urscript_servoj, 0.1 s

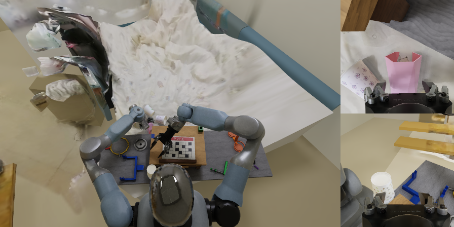R joints -120 -65 82 91 81 12 -65, 335 83 263, -51 63 -59, 78 62 -2, 69. L joints -27 -58 70 -67 15 -21 56, 654 143 32, 26 -15 -95, -44 86 -26, 75. Camera -92 0 1296, 56 -2 -83, -5 -100 -2
servoj([-2.0879, -1.1335, 1.4289, 1.5874, 1.4207, 0.2051, -1.1350]) # right
rq_move(86) # right
servoj([-0.4755, -1.0141, 1.2132, -1.1771, 0.2692, -0.3584, 0.9699]) # left
rq_move(70) # left

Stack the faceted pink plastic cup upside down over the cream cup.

rq_move(85) # right
servoj([-0.4755, -1.0157, 1.2140, -1.1763, 0.2692, -0.3574, 0.9715]) # left
rq_move(101) # left
